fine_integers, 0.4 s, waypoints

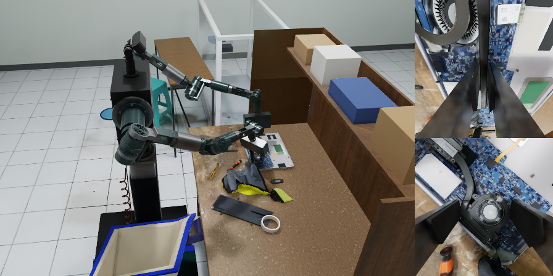R 618 52 42, 30 28 -91, 66 -75 -1, 63. L 658 216 42, 4 -10 -99, 100 -1 4, 8. Camera 112 -1552 1294, 12 82 -56, 99 -14 0
61816,5242,4157,-27377,-10365,-5835,6327,65779,21593,4178,21590,21436,-553,805

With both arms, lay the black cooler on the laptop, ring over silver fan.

62016,5217,3840,-27379,-10375,-5851,5280,66012,21486,3932,21626,21387,-525,0
